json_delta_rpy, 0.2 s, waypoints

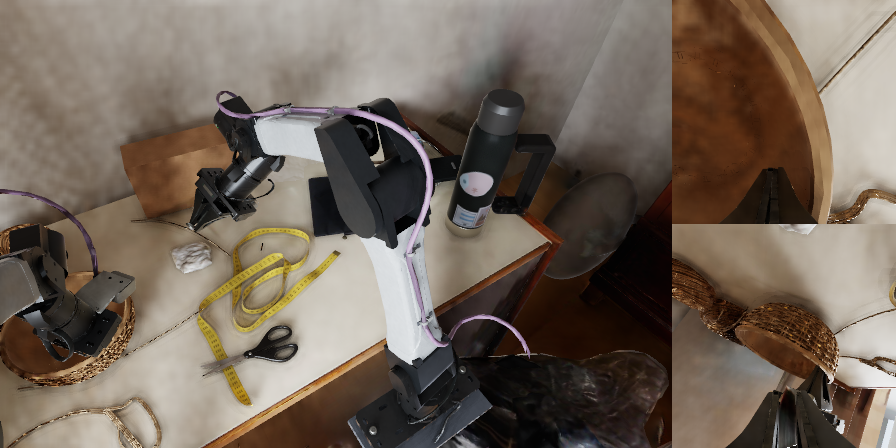R 418 -46 162, 15 73 -66, -87 -22 -44, 9. L 338 166 72, 18 -8 -98, -76 -65 -9, 0. Camera -137 16 712, 57 -36 -74, -52 -85 1

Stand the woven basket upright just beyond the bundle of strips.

{"right": {"position": {"x": 0.2, "y": 23.9, "z": -18.9}, "rotation": {"roll": 4.6, "pitch": 2.4, "yaw": -1.0}, "grip": 0.00}, "left": {"position": {"x": -2.4, "y": 1.9, "z": -3.8}, "rotation": {"roll": 0.2, "pitch": -0.2, "yaw": 0.2}, "grip": 0.01}}
